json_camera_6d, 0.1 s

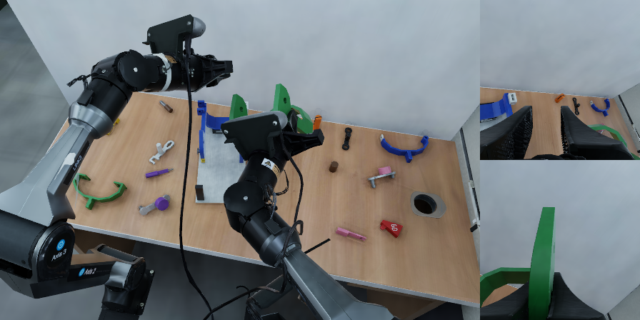R 91 -79 677, 38 -69 62, 81 -8 -59, 10. L -41 -170 705, 59 -20 78, 80 1 -61, 27. Camera 807, 1 -57 -82
{"right": {"position": [0.091, -0.079, 0.677], "rotation": [-0.454, -0.722, -0.522, 0.806, -0.083, -0.586], "gripper": 0.010}, "left": {"position": [-0.041, -0.170, 0.705], "rotation": [-0.115, -0.980, -0.163, 0.796, 0.007, -0.605], "gripper": 0.027}}

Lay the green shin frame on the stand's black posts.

{"right": {"position": [0.095, -0.083, 0.679], "rotation": [-0.286, -0.696, -0.658, 0.895, 0.051, -0.443], "gripper": 0.000}, "left": {"position": [-0.049, -0.172, 0.698], "rotation": [0.056, -0.953, -0.299, 0.820, 0.215, -0.530], "gripper": 0.027}}
